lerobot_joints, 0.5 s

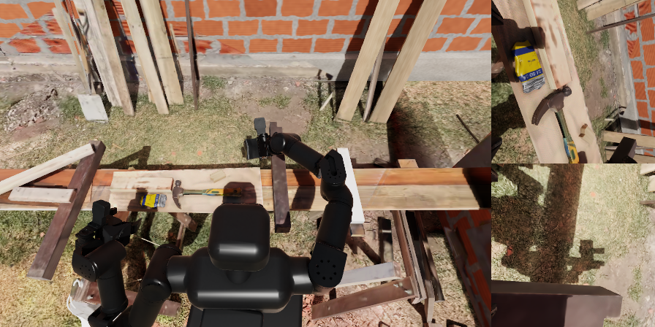R joints -89 -22 98 -68 -132 39 -47, 630 -65 105, 50 8 -86, 18 -98 2, 105. L joints 30 25 68 -154 1 77 -85, 257 442 195, 76 -28 -58, -36 -93 -3, 105. Camera -179 -38 1210, 55 3 -83, 2 -100 -2
{"right_j1.pos": -88.9, "right_j2.pos": -22.2, "right_j3.pos": 97.5, "right_j4.pos": -67.5, "right_j5.pos": -132.3, "right_j6.pos": 39.4, "right_j7.pos": -47.4, "right_grip.pos": 100, "left_j1.pos": 30.5, "left_j2.pos": 25.5, "left_j3.pos": 68.3, "left_j4.pos": -154.3, "left_j5.pos": 0.9, "left_j6.pos": 76.6, "left_j7.pos": -85.4, "left_grip.pos": 100}

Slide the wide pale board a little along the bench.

{"right_j1.pos": -87.6, "right_j2.pos": -18.0, "right_j3.pos": 96.5, "right_j4.pos": -66.2, "right_j5.pos": -134.2, "right_j6.pos": 37.6, "right_j7.pos": -50.3, "right_grip.pos": 100, "left_j1.pos": 30.5, "left_j2.pos": 25.5, "left_j3.pos": 68.3, "left_j4.pos": -154.3, "left_j5.pos": 0.9, "left_j6.pos": 76.6, "left_j7.pos": -85.4, "left_grip.pos": 100}
